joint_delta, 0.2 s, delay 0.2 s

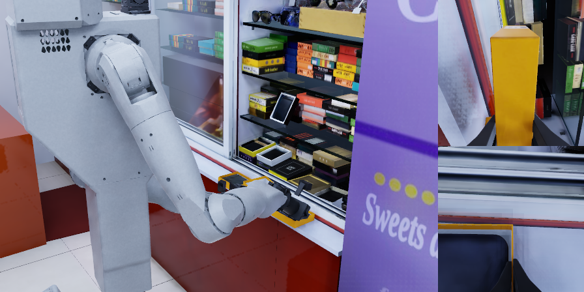R joints -17 -31 46 83 -51 -21 -26, 644 -137 32, 77 13 -63, 18 -98 1, 2. L joints -11 2 -22 -81 90 -27 19, 546 73 57, 100 7 1, 0 -12 99, 26. Torso joints -205. Base. Camera -342 -1431 883, 42 84 -34, 90 -44 0

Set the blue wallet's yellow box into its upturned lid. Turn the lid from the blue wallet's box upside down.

R500500500500496493499498 L514489492545582481558498 B500500500
